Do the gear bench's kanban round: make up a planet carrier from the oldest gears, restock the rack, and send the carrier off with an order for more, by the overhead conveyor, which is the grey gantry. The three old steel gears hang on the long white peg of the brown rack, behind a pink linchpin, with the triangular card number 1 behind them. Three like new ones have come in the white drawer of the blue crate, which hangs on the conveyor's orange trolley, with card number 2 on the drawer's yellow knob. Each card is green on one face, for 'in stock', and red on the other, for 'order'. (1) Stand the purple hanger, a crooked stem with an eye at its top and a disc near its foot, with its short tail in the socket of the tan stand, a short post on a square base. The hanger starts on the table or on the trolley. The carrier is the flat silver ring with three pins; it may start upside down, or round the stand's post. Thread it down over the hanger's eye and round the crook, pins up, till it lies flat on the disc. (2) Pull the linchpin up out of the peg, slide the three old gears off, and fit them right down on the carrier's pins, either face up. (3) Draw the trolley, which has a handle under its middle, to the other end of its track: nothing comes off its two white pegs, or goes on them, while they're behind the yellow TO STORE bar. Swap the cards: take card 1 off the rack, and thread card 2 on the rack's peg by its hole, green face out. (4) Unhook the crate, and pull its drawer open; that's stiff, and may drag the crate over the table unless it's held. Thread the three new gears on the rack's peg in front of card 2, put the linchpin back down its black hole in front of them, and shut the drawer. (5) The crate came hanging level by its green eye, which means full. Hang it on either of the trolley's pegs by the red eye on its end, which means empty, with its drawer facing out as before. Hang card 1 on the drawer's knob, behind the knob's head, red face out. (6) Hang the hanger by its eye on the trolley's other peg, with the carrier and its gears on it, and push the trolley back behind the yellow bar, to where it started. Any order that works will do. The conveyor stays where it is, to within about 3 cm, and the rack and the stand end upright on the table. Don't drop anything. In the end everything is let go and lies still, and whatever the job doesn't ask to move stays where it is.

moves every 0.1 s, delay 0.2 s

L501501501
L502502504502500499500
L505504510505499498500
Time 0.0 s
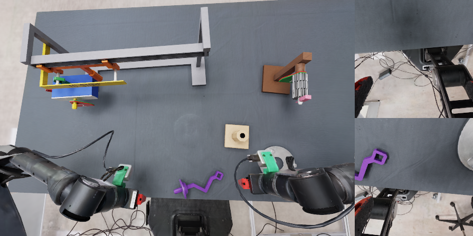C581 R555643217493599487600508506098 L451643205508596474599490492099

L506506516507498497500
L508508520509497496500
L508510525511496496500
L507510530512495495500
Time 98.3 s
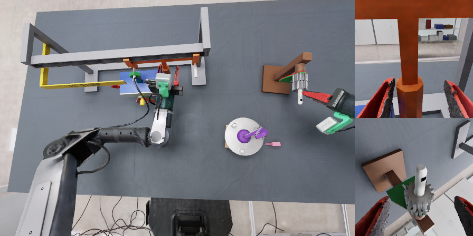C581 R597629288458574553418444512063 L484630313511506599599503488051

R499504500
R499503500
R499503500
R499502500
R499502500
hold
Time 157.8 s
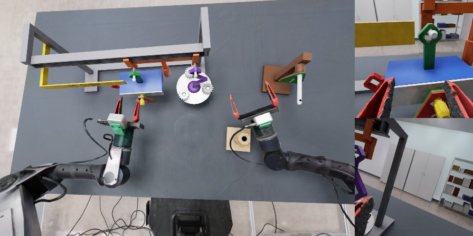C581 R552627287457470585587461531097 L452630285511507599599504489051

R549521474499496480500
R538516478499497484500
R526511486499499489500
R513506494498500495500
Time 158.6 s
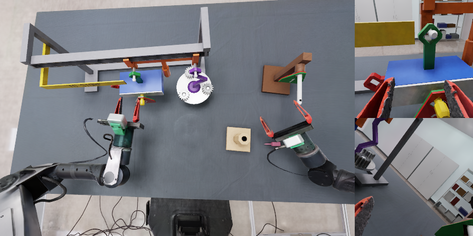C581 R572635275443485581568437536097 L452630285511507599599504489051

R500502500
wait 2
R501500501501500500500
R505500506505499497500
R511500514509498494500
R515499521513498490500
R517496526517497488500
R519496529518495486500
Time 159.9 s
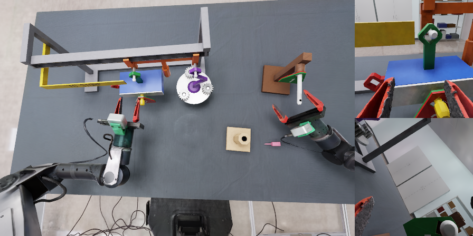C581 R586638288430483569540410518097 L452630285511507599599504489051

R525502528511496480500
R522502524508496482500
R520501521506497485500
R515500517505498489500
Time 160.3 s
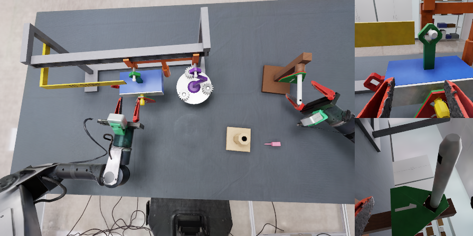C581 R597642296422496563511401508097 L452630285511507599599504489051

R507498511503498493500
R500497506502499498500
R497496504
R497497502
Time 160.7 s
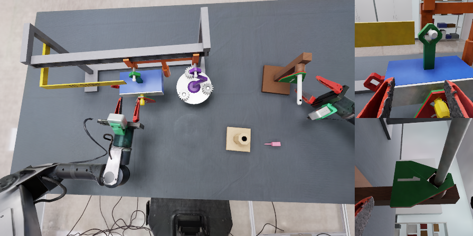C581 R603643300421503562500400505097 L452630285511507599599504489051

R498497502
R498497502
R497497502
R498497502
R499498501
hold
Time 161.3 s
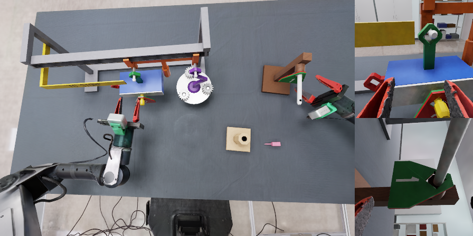C581 R602642300421502561501400505097 L452630285511507599599504489051

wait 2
R490501507501500499500
R472502520503501498500
R465501524503501499500
R472499513
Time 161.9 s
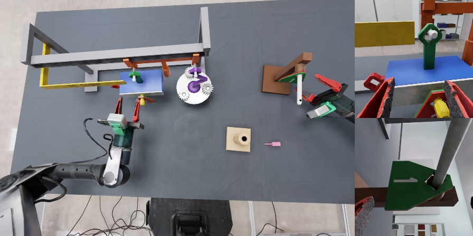C581 R600643304422503563498400502097 L452630285511507599599504489051

R488499504
hold
hold
hold
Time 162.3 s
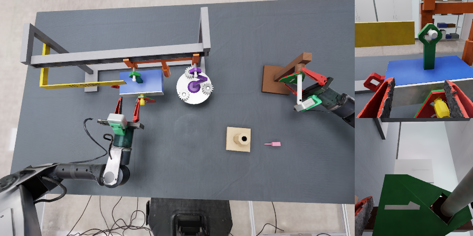C581 R592642307421501562499400500097 L452630285511507599599504489051

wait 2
R501500500500500500466 L500500501500500500540
R501500500500500500466 L500500500500500500540
R501500500500500500479 L500499500501500500530
R500501499500500500484 L500500501501500500511
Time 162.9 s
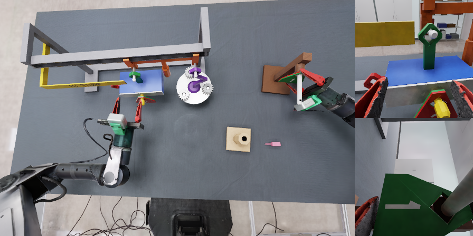C581 R592642307422501562500400500079 L452630285511507599599504489084

R500501499500500500484 L499500500
R500501499500500500484
R501501500
hold
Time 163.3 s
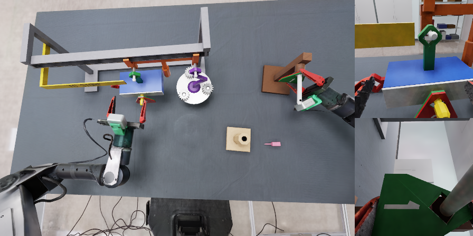C581 R592642307422501562499400500079 L452629285511506599599504488095

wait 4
R500499499
R500497496
R499496495
R501497496
R502498498
R501499499
hold
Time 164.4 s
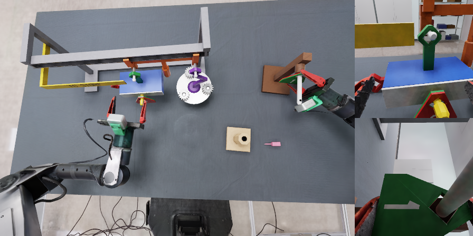C581 R592641306422501562499400500079 L452629285511506599599504488095

hold
R499500495
R498500483
R497501469
R499501459
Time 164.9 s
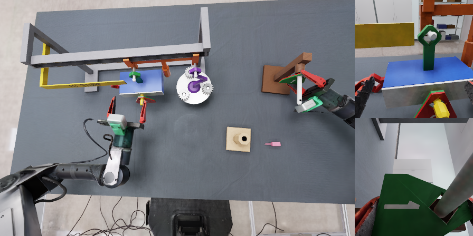C581 R591641304421500562499400499079 L452629285511506599599504488095

R500500459
R501500470
R503500485
R504501495
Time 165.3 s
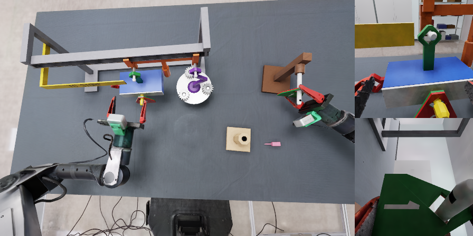C581 R589640291421500562500400499079 L452629285511506599599504488095

R502501499
hold
hold
R498501488
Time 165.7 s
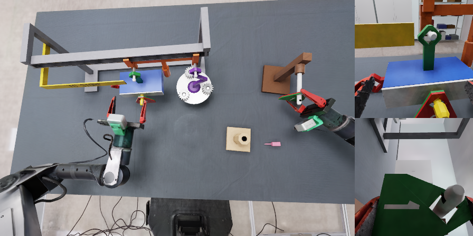C581 R590640290422500562499400500079 L452629285511506599599504488095

R495500466
R495499459
R502501473
R505501491
R503501498
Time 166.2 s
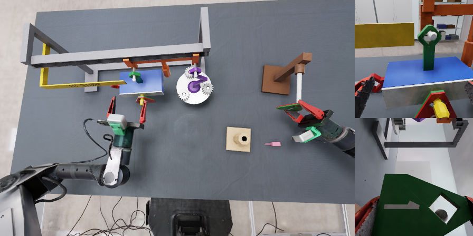C581 R587640279421500562500400500079 L452629285511506599599504488095

hold
hold
R481496495503494498490
R440487483511482495490
R409476471520473493490
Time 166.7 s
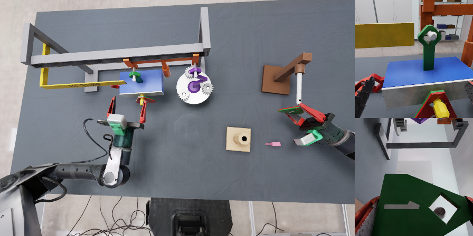C581 R586640277421501561498400500079 L452629285511506599599504488095

R419473475519477496490
R458482489510489499490
R488492499503497500490
R498498502
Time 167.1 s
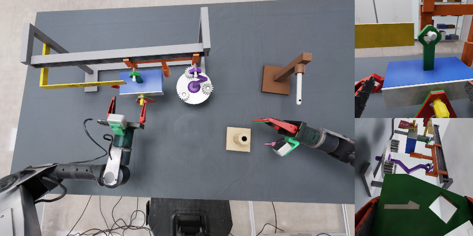C581 R560633268407498537494402479079 L452629285511506599599504488095

R499499501
R499499501
R498499501
R499499501
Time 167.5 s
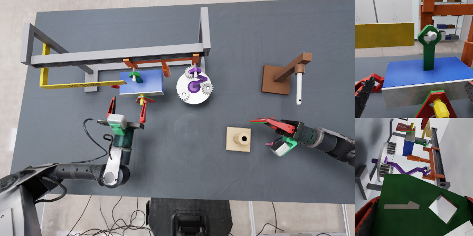C581 R559633268407498537494403478079 L452629285511506599599504488095

hold
hold
R496499500501498500490
R487495499503495501490
R474490498506491501490
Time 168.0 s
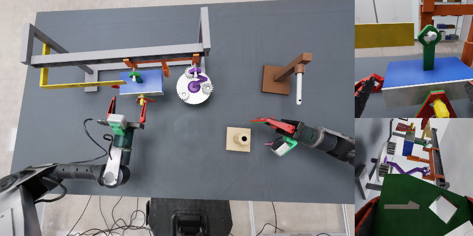C581 R559633268407498536493403477079 L452629285511506599599504488095

R461484495509486501490
R450479493512482501490
R443475491515479501490
R438473488517477501490
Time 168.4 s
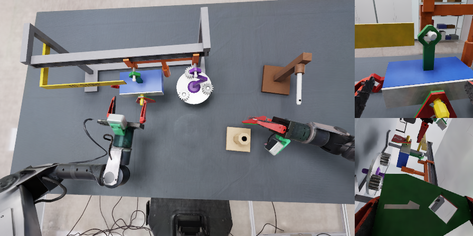C581 R548630267402497520496406466079 L452629285511506599599504488095

R436473485519475499490
R436474483520474498490
R438474482522475497490
R442477482523477495490
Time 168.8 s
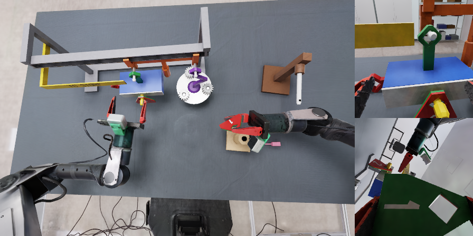C581 R526622261401500488507416445079 L452629285511506599599504488095

R447480483523478494490
R452482484522480495490
R457484487521482495490
R463487489519485495490
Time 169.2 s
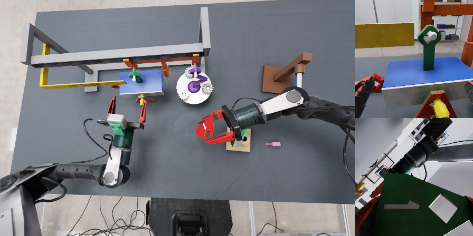C581 R507617256409517463517435426079 L452629285511506599599504488095

R470489491516488496490
R477491493512492497490
R486494495507495498490
R493496496503497500490
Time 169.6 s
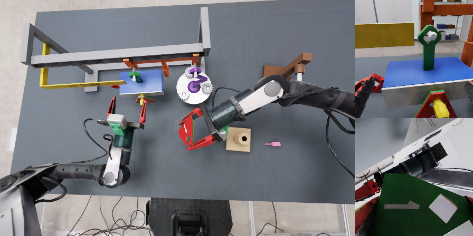C581 R496614254417533456525451417079 L452629285511506599599504488095

R497499497
R499500498
hold
hold
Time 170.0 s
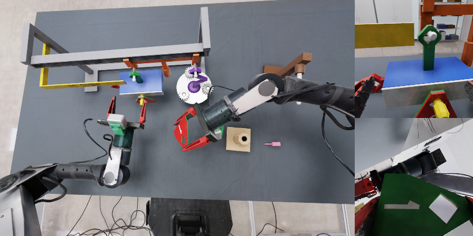C581 R494613253418534455527453416079 L452630285512506599599504488095

L502500500499501501500
L504498501497503506500
L508495501495506512500
L512489500495509515500
L513486498494512518500
L515485494494515521500
L515482490496518522500
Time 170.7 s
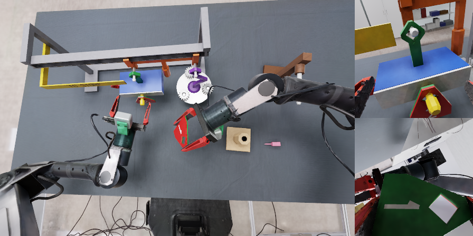C581 R494613253418534455527453416079 L458629283521520596594523474095

L515482486497519521500
L512484484498517519500
L510485484499515516500
L508488487500513512500
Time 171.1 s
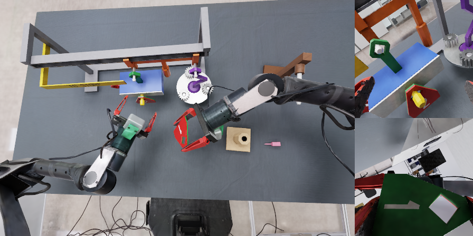C581 R494613253418534455527453416079 L464625277537535586573547450095

L504491492500508507500
L500495498500503503500
L499496500
L499498501
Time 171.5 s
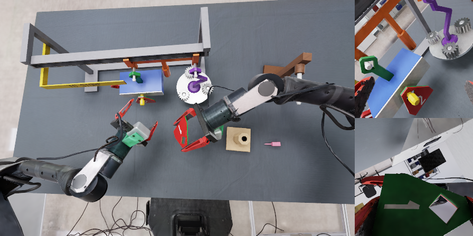C581 R494613253418534455527453416079 L467622273543540581560554441095

L499498501
hold
hold
L501499500501501502500
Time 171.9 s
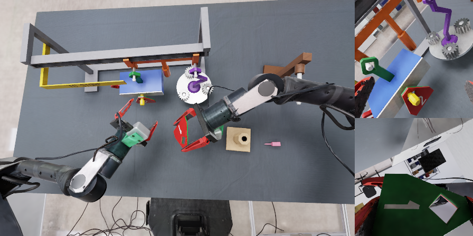C581 R494613253418534455527453416079 L467622273543540581560554441095

L505498499501504505500
L511496497500509508500
L516491496501514512500
L521486495503518515500
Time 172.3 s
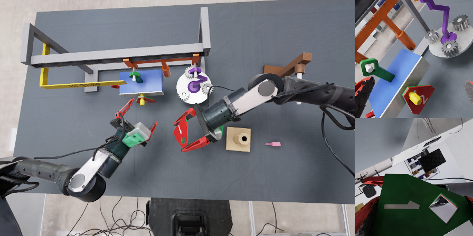C581 R494613253418534455527453416079 L468622273544544578552558438095

L524483493504521516500
L525482489504523517500
L523480487505524518500
L522479484506525517500
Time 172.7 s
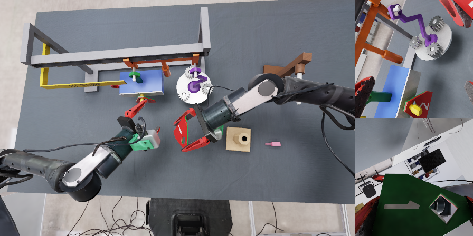C581 R494613253418534455527453416079 L475619269553554565516569429095

L520479482506525516500
L516480481505524514500
L513481482505521512500
L509484486505517510500
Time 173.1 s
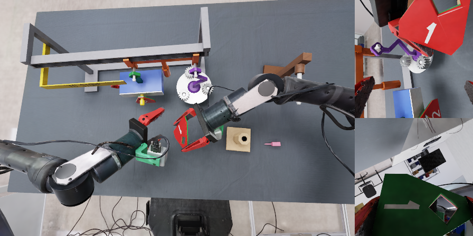C581 R494613253418534455527453416079 L483613260559565548474572435095

L508488488504513508500
L505492493502508504500
L504495497501504501500
L501498500
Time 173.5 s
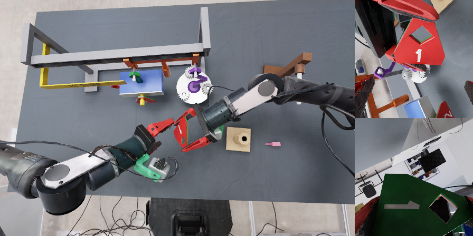C581 R494613253418534455527453416079 L485608255560569540455570445095

hold
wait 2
L510511508
L527534522500499500500
L534545521
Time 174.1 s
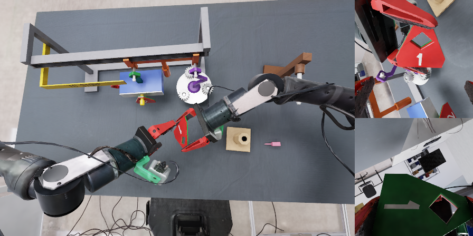C581 R494613253418534455527453416079 L486608256561569540454571447095

L524533504496500500500
L511514495497501499500
L503503499
hold
